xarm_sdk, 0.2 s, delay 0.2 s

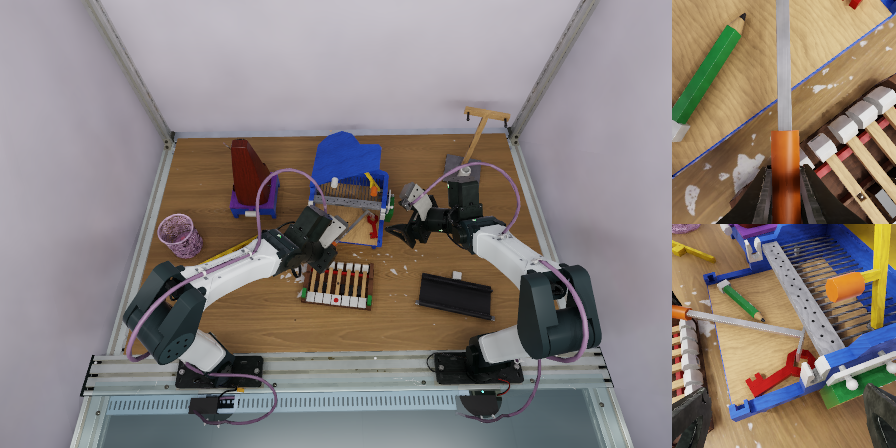R 339 -128 151, 40 76 -51, 88 -47 -2, 80. L 278 48 92, 40 -37 -84, -69 -72 -1, 14. Camera -146 26 968, 50 0 -87, -1 -100 -1
right.set_servo_cartesian([339.5, -127.5, 150.6, -178.3, -59.6, 60.2])
right.set_gripper_position(763)
left.set_servo_cartesian([278.0, 47.9, 92.2, -179.4, -33.1, -44.3])
left.set_gripper_position(129)

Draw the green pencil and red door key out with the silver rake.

right.set_servo_cartesian([339.4, -127.5, 150.4, -178.3, -59.6, 60.2])
left.set_servo_cartesian([293.2, 41.6, 93.3, -179.5, -32.8, -44.4])
left.set_gripper_position(0)
